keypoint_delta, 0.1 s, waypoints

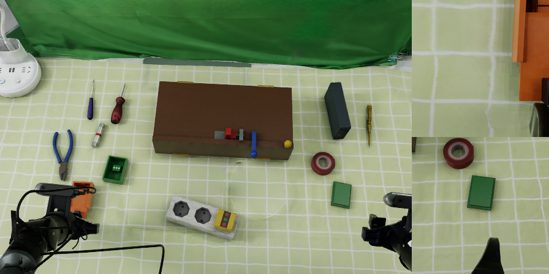R 355 849 212, 4 82 58, 100 0 -7, 59. L -295 990 245, 3 94 34, 100 0 -7, 11. Camera 1027, 0 91 42, 100 0 0

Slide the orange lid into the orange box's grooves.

R501500500493499500502501500 L501506498494501497505501496
